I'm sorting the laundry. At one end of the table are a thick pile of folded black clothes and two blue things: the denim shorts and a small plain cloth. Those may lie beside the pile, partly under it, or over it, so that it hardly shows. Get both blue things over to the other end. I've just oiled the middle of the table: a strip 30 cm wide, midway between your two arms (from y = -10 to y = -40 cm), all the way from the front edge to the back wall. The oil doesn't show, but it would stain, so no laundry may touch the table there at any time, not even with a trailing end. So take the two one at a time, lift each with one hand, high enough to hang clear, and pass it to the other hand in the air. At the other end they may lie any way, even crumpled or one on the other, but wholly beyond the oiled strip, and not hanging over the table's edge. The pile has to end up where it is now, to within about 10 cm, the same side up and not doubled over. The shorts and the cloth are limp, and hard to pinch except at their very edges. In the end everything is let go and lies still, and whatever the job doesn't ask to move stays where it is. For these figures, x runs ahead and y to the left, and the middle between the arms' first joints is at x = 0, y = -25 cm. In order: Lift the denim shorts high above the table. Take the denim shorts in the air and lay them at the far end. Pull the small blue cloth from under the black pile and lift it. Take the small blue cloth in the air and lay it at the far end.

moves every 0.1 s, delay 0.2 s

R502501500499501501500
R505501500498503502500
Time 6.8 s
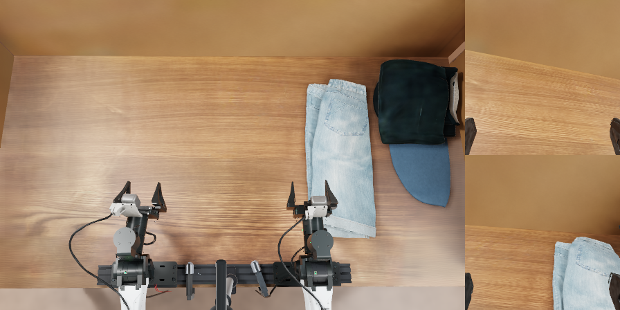C574 R565794308498502600600493502093 L447798308511508599596475492093

R511502499495506505500
R517501498494509508500
R524496498493513512491
R528492497492516514491
R531493497491517516490
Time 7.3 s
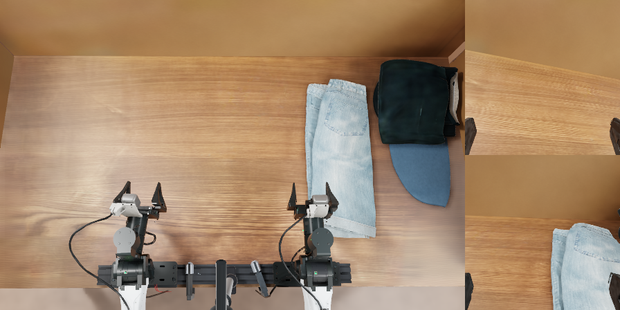C574 R569798308503511599600498497089 L447798308511508599596475492093

R532494497491518516494
R531495497491518516492
R528495497491517516495
R527496496491516516493
R525496495491516516495
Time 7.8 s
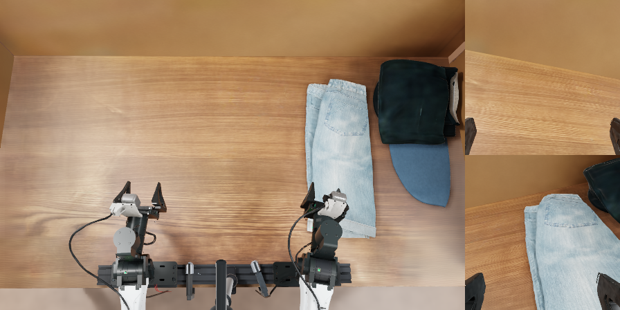C574 R582801305524534591594515470074 L447798308511508599596475492093

R523498493492516516493
R521499492492515516495
R521500490492516515493
R520500489492515515495
R519501489492515515493
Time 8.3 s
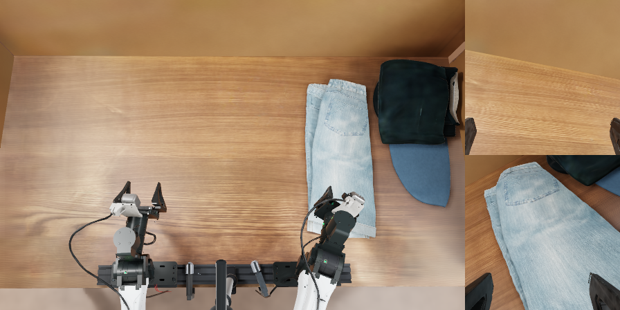C574 R591805300534553578582525448064 L447798308511508599596475492093

R519501489492515514495
R519502489492515514493
R520502489492515514495
R520502489492515514493
R520502490492515513495
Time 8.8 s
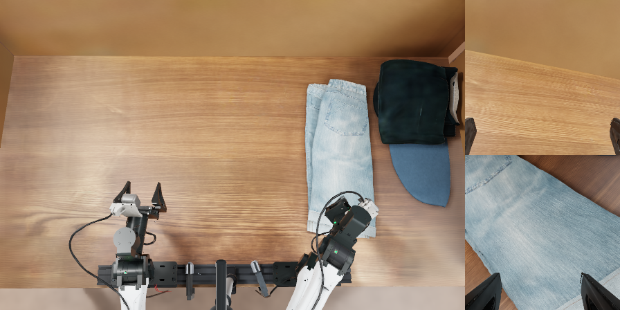C574 R598810293536572559562529427053 L447798308511508599596475492093

R520502490492515513493
R521503490491515513495
R522504489491515513493
R522504489491515512495
R521506489491516512494
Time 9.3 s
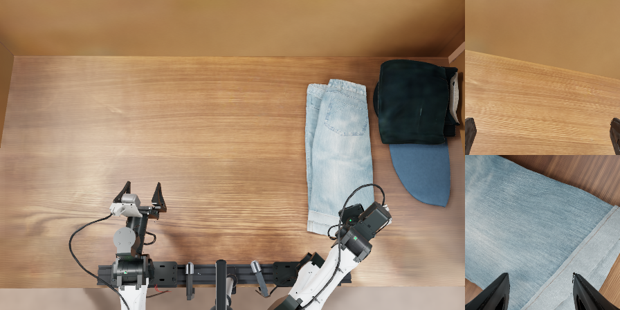C574 R605815286529588538539526411041 L447798308511508599596475492093

R521508489490516511500
R520513488490516511500
R519517486489517511500
R518517486489516509500
R517515487490514507500
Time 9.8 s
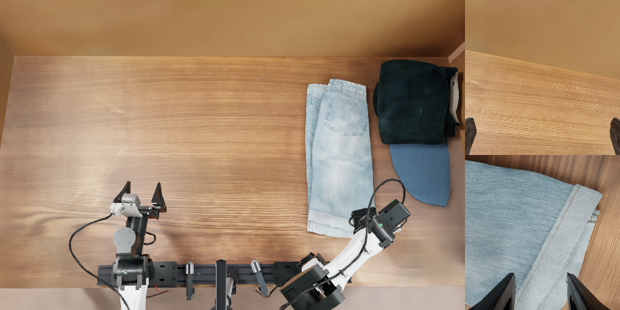C574 R610823280513598518514516402036 L447798308511508599596475492093

R515512489491512505500
R513506492493509503500
R512504494494508502500
R512504494495507501500
R512505494495507501500
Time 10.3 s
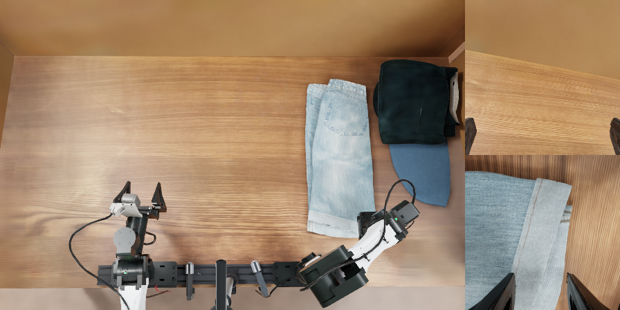C574 R612828277504600508502508400036 L447798308511508599596475492093

R511505493495506501500
R511503495495505501500
R511503495495505501500
R512504495495506501500
R511502495496505500500
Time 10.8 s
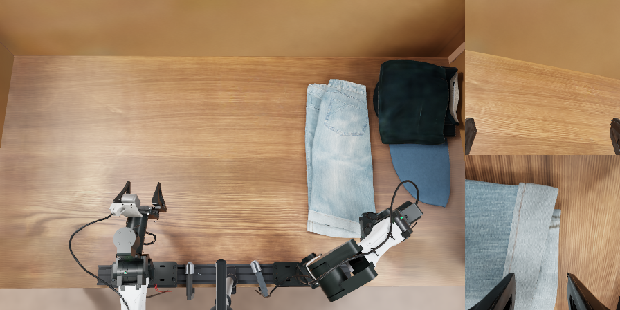C574 R613831276500600504496504400036 L447798308511508599596475492093

R510500496497503499500
R509498497498502498500
R509498498498502498500
R508498498497502498500
R508498498497502498500
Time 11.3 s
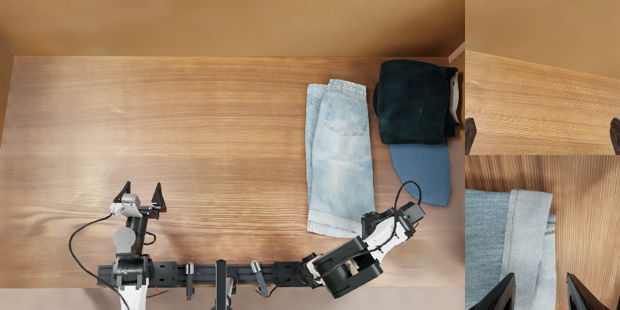C574 R614832275498600503493502400036 L447798308511508599596475492093

R506499498498501498500
R504500498
R502500499
hold
hold
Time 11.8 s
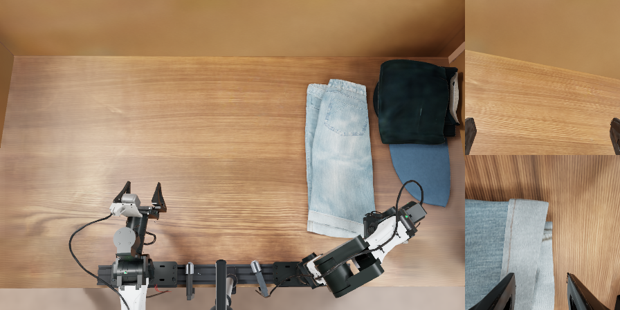C574 R616831274500600500492500400036 L447798308511508599596475492093

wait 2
R500503500
R501506499
R500508498
R501510498
R499512498
R497514496
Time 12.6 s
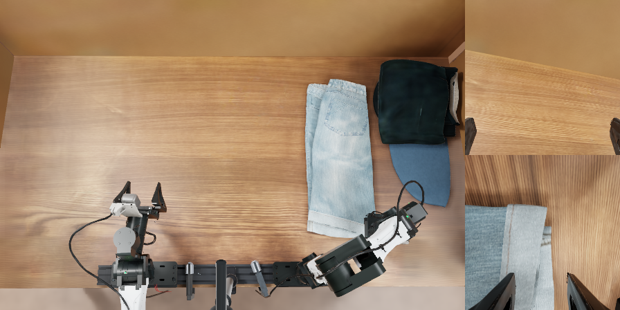C574 R617832275501600500491500400036 L447798308511508599596475492093

R494515495
R492516494499499503500
R492515495499499503500
R492515495499499502500
R492515495
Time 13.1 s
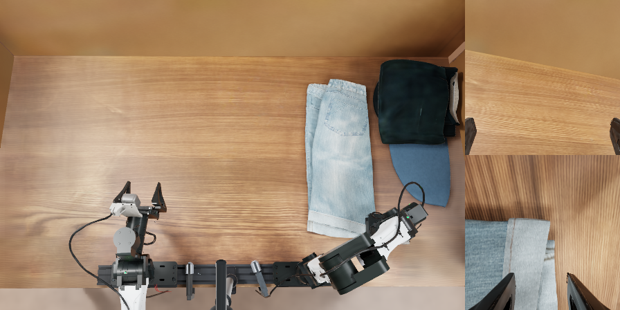C574 R619835275501600501490501400036 L447798308511508599596475492093

R491514495499498503500
R491514495499498503500
R491515495499498502500
R491514495
R490515495499499503500
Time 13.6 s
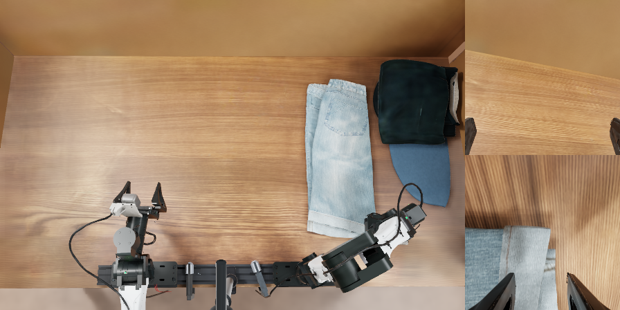C574 R619839275502600501491501400036 L447798308511508599596475492093

R491515495499499503500
R491514495499499503500
R490515495499499503500
R500500500500500500500
R500500500
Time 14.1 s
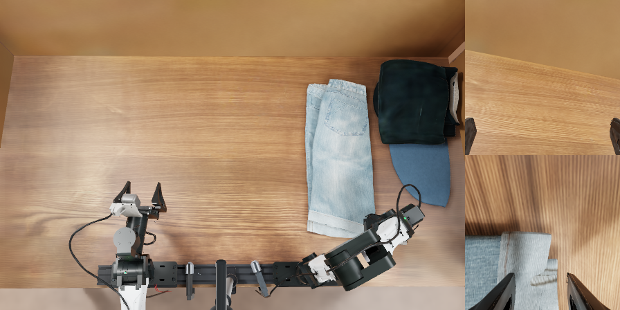C574 R619841275502600501490501400036 L447798308511508599596475492093

hold
hold
R499501500500500500465
R499501500500500500465
R499501500500500500487
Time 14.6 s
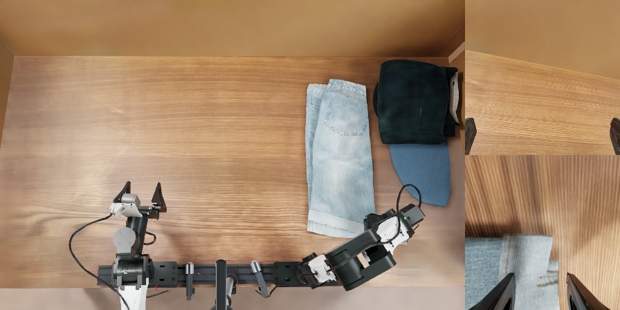C574 R620841275503600501490501400014 L447798308511508599596475492093

R497502499500500501491
R497502499500500501491
R497502499500499501491
R497502499
R497502499
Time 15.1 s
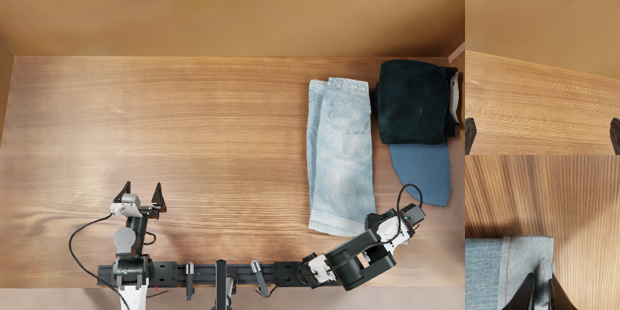C574 R620841275503600501489501401010 L447798308511508599596475492093

R497502499
R497502499
R497502499
R497502499
R497502499
R497502499
R497502499
R497502499
R497501499
R497501499
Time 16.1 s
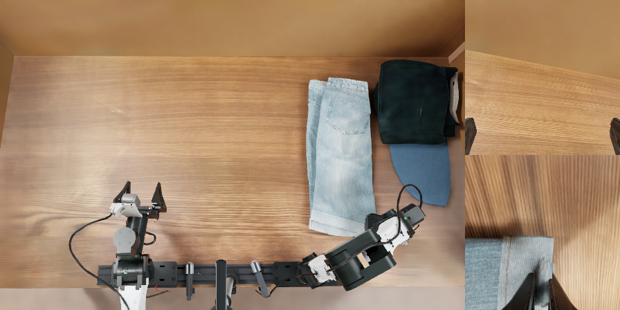C574 R620841275503600502490502401010 L447798308511508599596475492093

R498495500499499499491 L501498500
R498488500499498498491 L502496500500501501500
R500474502498497494491 L503493500499502501500
R502460503498497491491 L505489500499503501500
R507464505498497490491 L504486500500503502500
R514458509499497487491 L506479500502504502500
R516452510499498486491 L508476499503505503500
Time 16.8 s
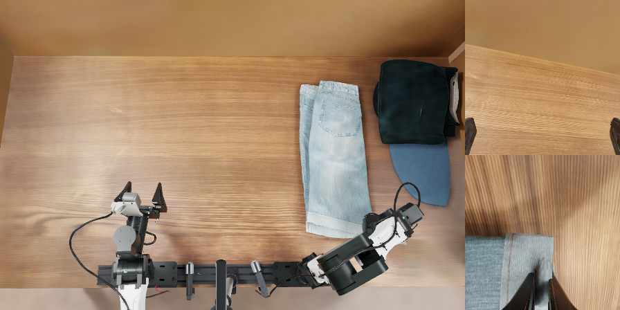C574 R617834274504600500493500400010 L447799309511512599596475492093

R517443511499497483491 L508474499502506503500
R518452512501499485491 L507477499503505503500
R517451512502499484491 L509477500502506503500
R515448511501500485491 L510476500502506503500
R516439512502499482491 L510472500502507503500
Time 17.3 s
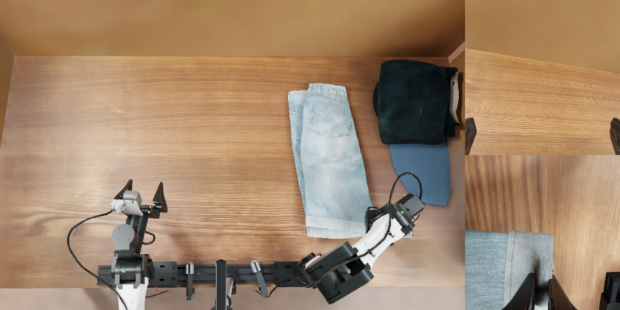C574 R617823275512599495499495400010 L449795309516513598596476488093

R517448512503500484491 L509475499502506503500
R516447512503499483491 L510474499502507503500
R514444511502498482491 L511472499502507504500
R515436513502497480491 L513468500502509504500
R514446511503499483491 L510472499502507504500
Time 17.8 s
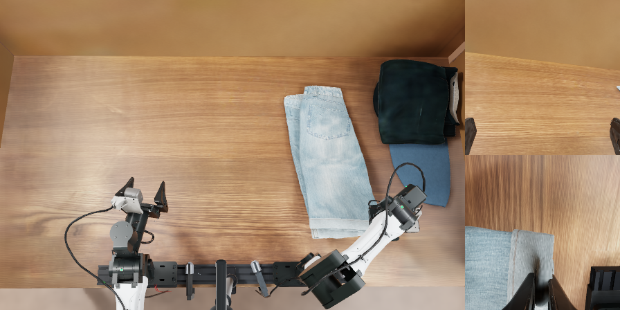C574 R619807277524597492506491401010 L452789309522516596596479482093

R514446510503498482491 L511472499502508504500
R513443510502497481491 L512471499502508504500
R514435512502495479491 L514467500502509504500
R514432513503494477491 L515466499502510505500
R514431512502493476491 L514465499502510505500
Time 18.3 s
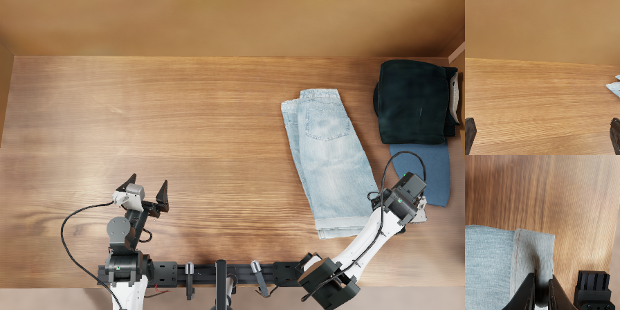C574 R620795280535593492512487402010 L455782309528518594595481475093

R513432510502493477491 L514466499502510505500
R514425509501492474491 L516462499502511505500
R514418510500491472491 L519459499502512505500
R513415512500489471491 L520456499502513506500
R513417512500489471491 L519455499502514506500
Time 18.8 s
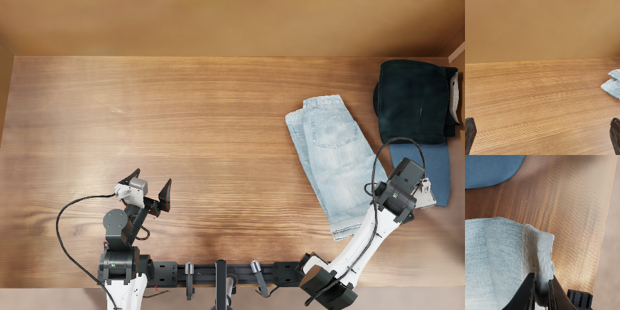C574 R622775286554584498525481405010 L460773309537523590593485466093

R511423510499488472491 L519456499502514506500
R508425509499487473491 L520456499503514506500
R506426509499486473491 L521456498503514506500
R505425509500486473491 L520456498503514505500
R504426508500486474491 L519456498503514505500
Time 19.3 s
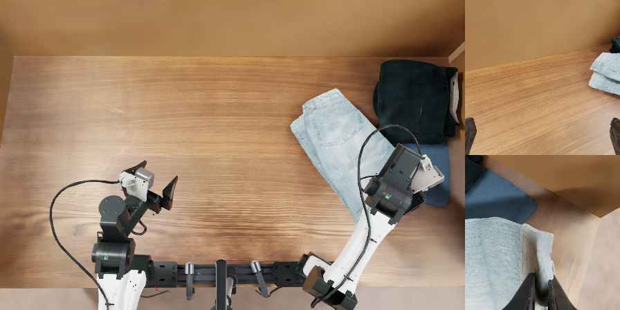C574 R625753294573568510541469414010 L466759309548530582587489453093

R502426507500485475491 L519456498503514505500
R500427507500485476491 L519456498503514505500
R497428506500484476491 L519456498503514505500
R495431507502484477491 L519457497503514505500
R492433508503483478491 L519457497503514505500
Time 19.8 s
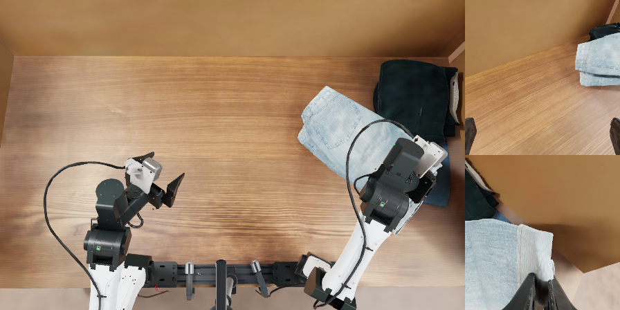C574 R626734302582549528552454428010 L472746309558537573580492440093

R487434509505481480491 L519457497504514505500
R483434509507479482491 L519457497504514504500
R481434510509478483491 L518461497504513504500
R479434511510477483491 L516464498503512504500
R479437511510478484491 L514467496504511503500
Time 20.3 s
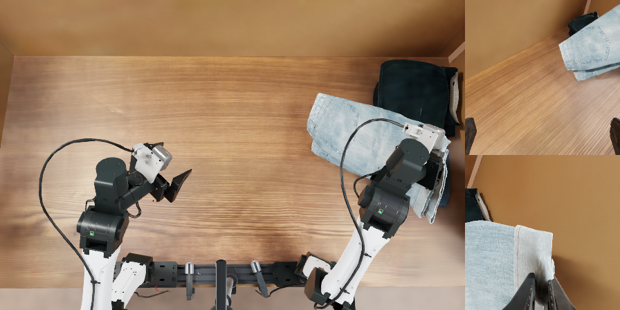C574 R624718311580532551558438447010 L479733310566545560570494428093

R481442509510480486491 L511472497505509502500
R484446505511484489491 L510478496505508501500
R486452498512489492491 L507483496504506500500
R486452495514490493491 L507485496503505500500
R486451493515492494491 L506487496503505500500
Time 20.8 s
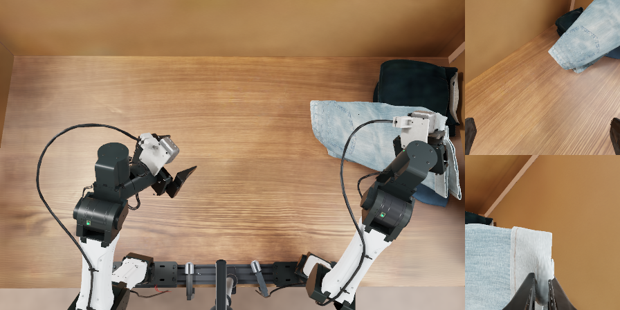C574 R621710319569525567561430464010 L482726310569547556564497424093

R486450492515492494491 L506487496503505500500
R486452492515493495491 L505488496503505500500
R486453490515494495491 L506488496503504499500
R487456488515495496491 L505490496503504499500
R487456488515495496491 L505490496502504499500
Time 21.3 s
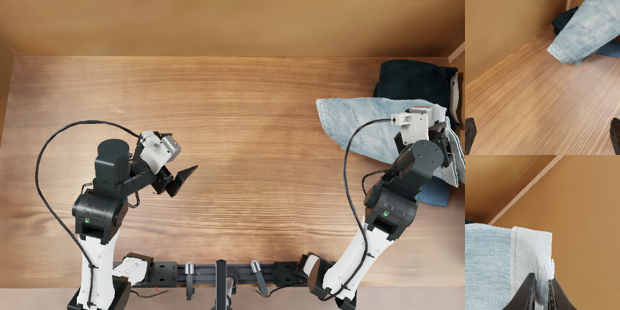C574 R620706321565522573560427469010 L483724310569547554563498422093

R487454488515495496491 L506488496502504500500
R487455488516496497491 L505489497502504500500
R487458486515497498491 L504491497503503499500
R488461484515498498491 L503493497503503499500
R489462483515499498491 L503493496502503499500
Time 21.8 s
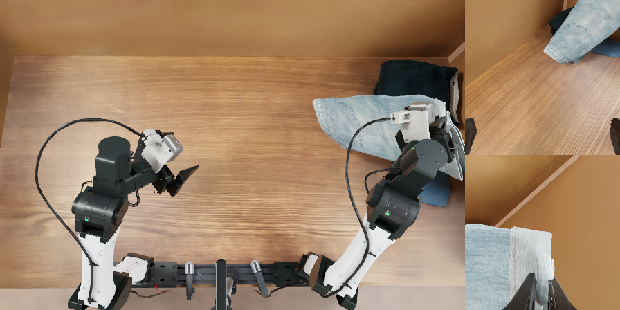C574 R619704323562520576560426471010 L484723310570548553561498421093

R490463482515499499491 L503493497502503499500
R490463482515500499491 L503493497503503499500
R489466482513500499491 L502494497502502499500
R490471485511500499491 L501496498
R493482489508500500491 L501496498
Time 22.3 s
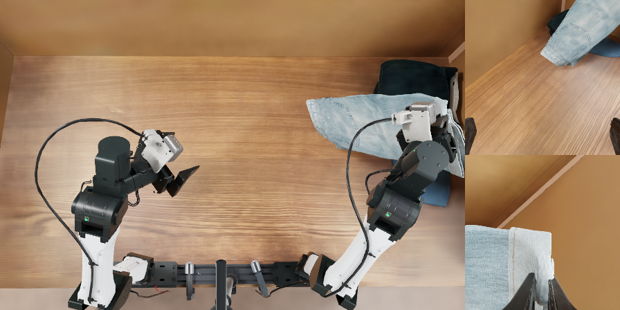C574 R618698321562514578559427466010 L484722309571547552560498420093

R496492495504500500491
R500502501
R502506505
R502507506
R502506505
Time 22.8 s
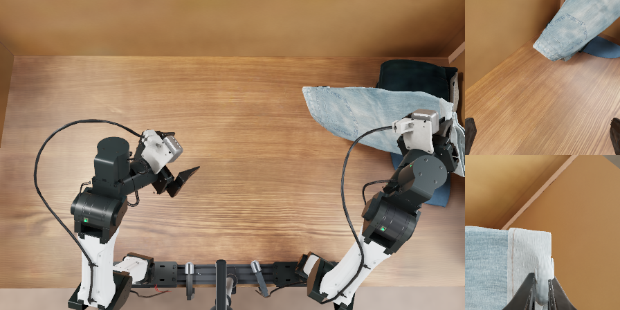C574 R616693318562507578559429460010 L484721309572546552559499420093

R503506505
R503506505
R503506505
R503505504
R502504502
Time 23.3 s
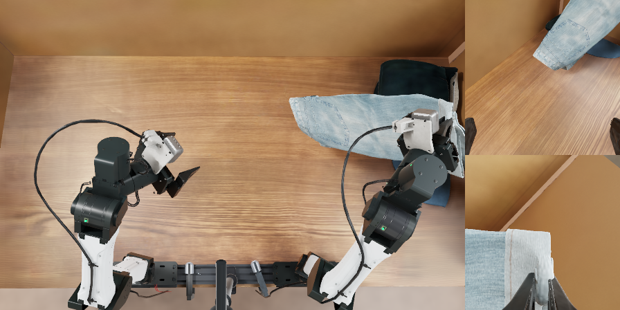C574 R616693318562508578559429461010 L484721309572546552559499419093

R501503502
R500502501
hold
hold
hold
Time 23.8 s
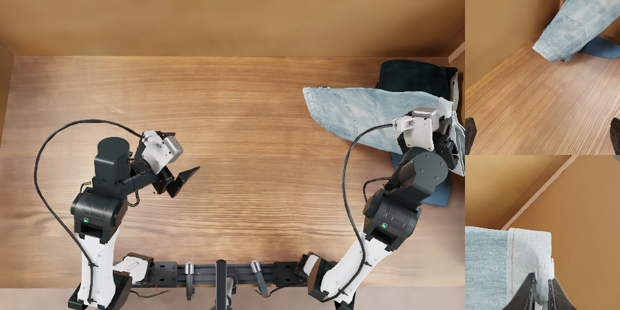C574 R617695319562509578559429462010 L484721309572546552559499419093

hold
hold
hold
hold
hold
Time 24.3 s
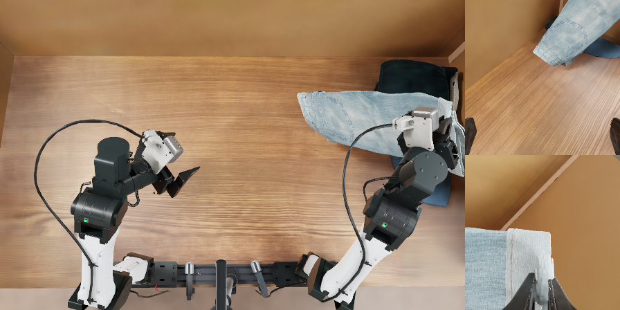C574 R617695319562509578559429462010 L484721309572546552559499419093

hold
hold
hold
hold
hold
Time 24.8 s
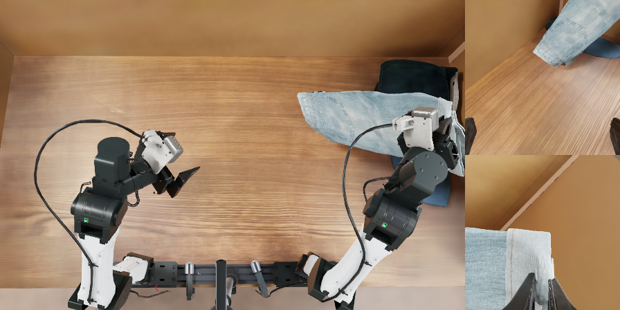C574 R617695319562509578559429462010 L484721309572546552559499419093

hold
hold
hold
hold
hold
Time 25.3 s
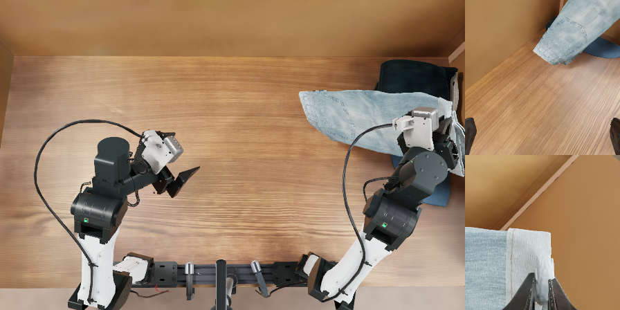C574 R617695319562509578559429462010 L484721309572546552559499419093

hold
hold
hold
hold
hold
hold
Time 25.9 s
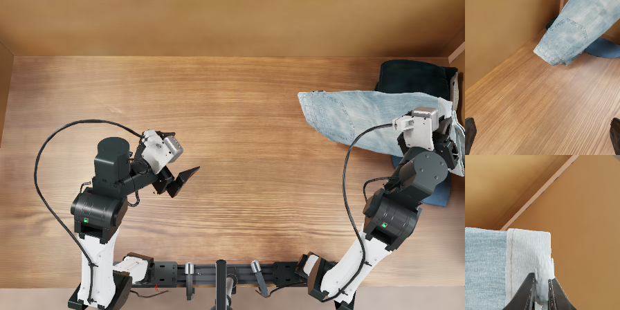C574 R617695319562509578559429462010 L484721309572546552559499420093

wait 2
R496499501500498500492
R492499502500496500492
R484499504500493500492
R476498506500490500492
R465498509500485501492
R458498510500482501492
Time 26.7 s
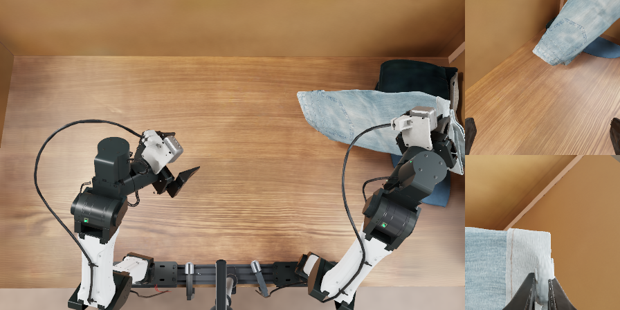C574 R613694321557509582561429466010 L484721309572546552559499420093

R453497510500480501492
R451494510501479501492
R459493506501482500492
R459491505502482500492
R456490505503482500492
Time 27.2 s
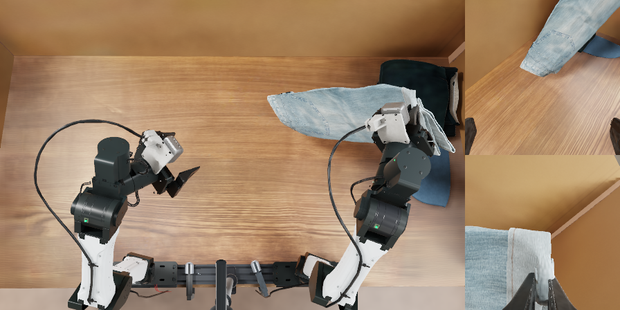C574 R598696327537512592569430481010 L484721309572546552559499420093

R460491505502483500492
R459491504502482500492
R457491504502481500492
R463494505501483500492
R461496506500482501492
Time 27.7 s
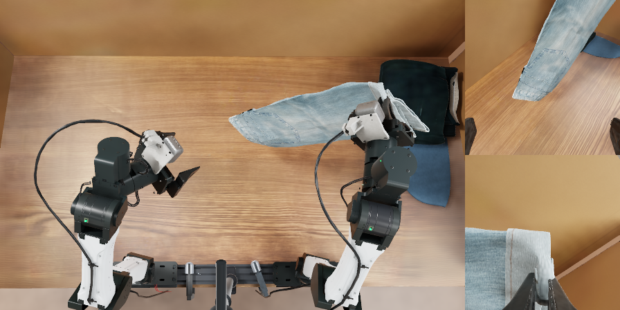C574 R581693330513509599571430497010 L484721309572546552559499420093

R458498507500481501492
R463499507499483501492
R461499505499481501492
R458499504500480500492
R464499502499483500492
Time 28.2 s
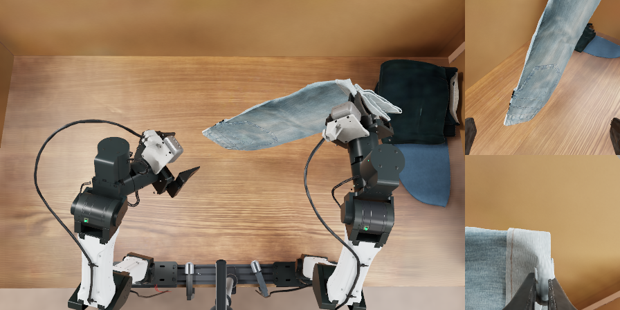C574 R569692332493509599571430511010 L484721309572546552559499420093

R462499500499481500492
R459499499500480500492
R465501499499483500492
R462501499499481500492
R461501500499481500492
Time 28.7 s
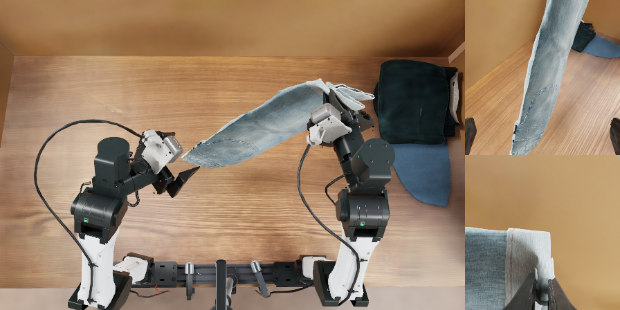C574 R554692332470509595567430527010 L484721309572546552559499420093

R466501500499483500492
R468500499499484500492
R472499498500485500492
R473500497500486500492
R479501498499489500492
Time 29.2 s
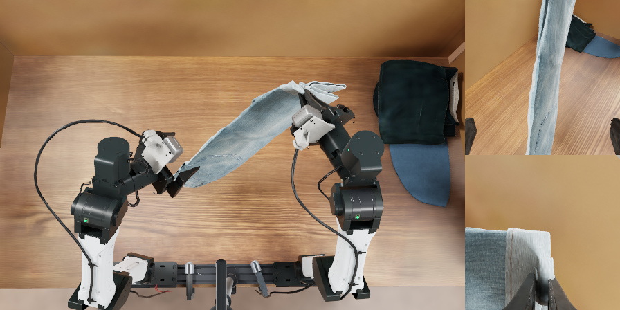C574 R542692332452509587560431540010 L484721309572546552559499420093

R481500499499491500492
R484500500500492500492
R485501500499492500492
R486502500499493500492
R487502502499494500492
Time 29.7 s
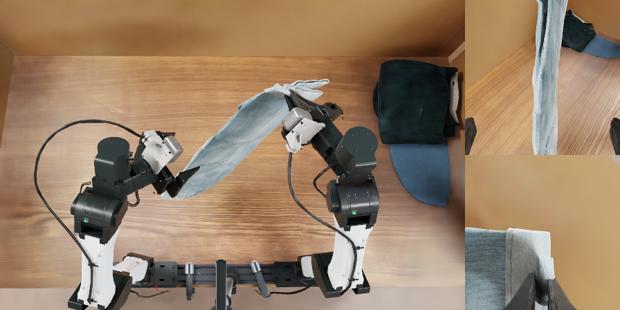C574 R536692331443508582556430546010 L484721309572546552559499420093

R487503501499494500492
R487502502499494500492
R489502502499494500492
R491503503498496500492
R494502503499497500492
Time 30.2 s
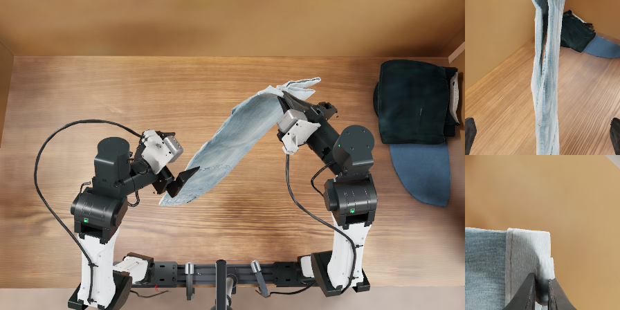C574 R533692331438508578553431549010 L484721309572546552559499420093

R495501501
R496501501
R496502501
R496501501
R497501501
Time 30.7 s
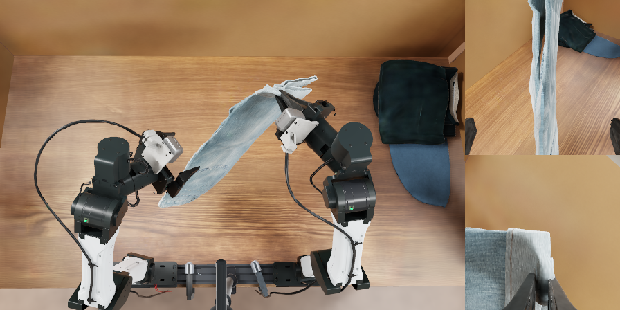C574 R532692332437508577552431550010 L484721309572546552559499420093

R499501501
hold
hold
hold
hold
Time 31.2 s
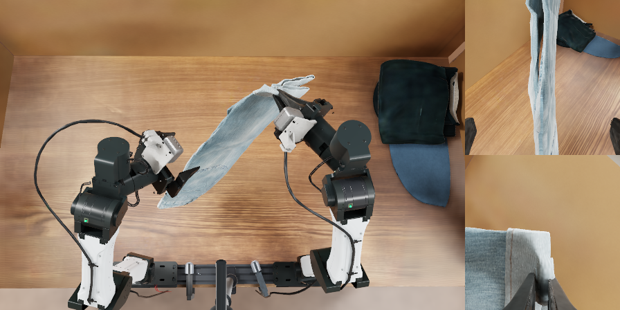C574 R531692332436508576552431551010 L484721309572546552559499420093

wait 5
L506505506
L512509511
L519520517
L523529524496498501500
L518528521494498502500
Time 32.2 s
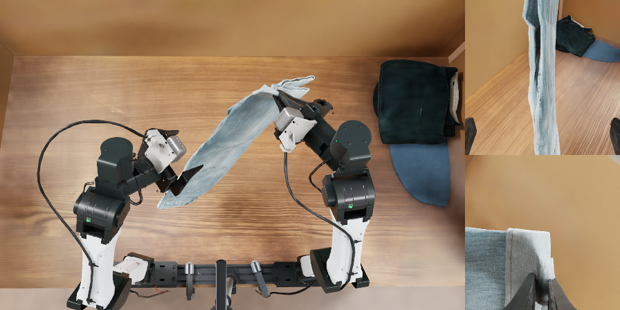C574 R531692332436508576552431551010 L490721312574542553557502418093

L516528520494497502500
L518525522496497502500
L516527520494498502500
L514527519494497503500
L513525519495497502500
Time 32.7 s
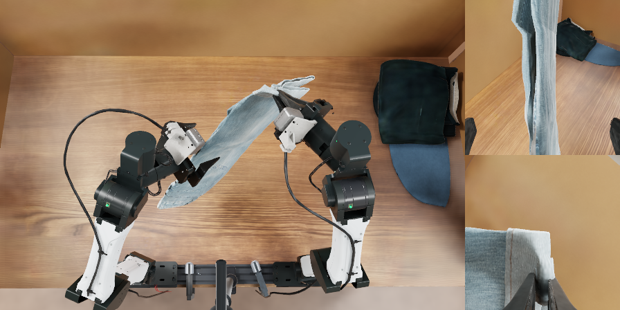C574 R531692332436508576552431551010 L497726317574542553557502418093

L513524517495498502500
L510524516494498503500
L509523515494498503500
L509521514495499502500
L508520513496499502500
